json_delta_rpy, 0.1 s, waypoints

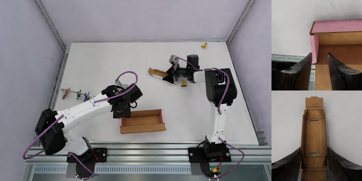R 470 -125 20, 35 86 -36, 92 -39 -6, 45. L 169 120 113, 32 5 -95, 3 -100 -4, 29. Camera -167 21 946, 50 4 -87, 0 -100 -4

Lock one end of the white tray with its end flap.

{"right": {"position": {"x": -30.2, "y": 27.9, "z": 30.4}, "rotation": {"roll": 1.5, "pitch": -4.3, "yaw": 6.4}, "grip": 0.40}, "left": {"position": {"x": 0.5, "y": 0.2, "z": 0.8}, "rotation": {"roll": -0.5, "pitch": -0.2, "yaw": 0.1}, "grip": 0.35}}
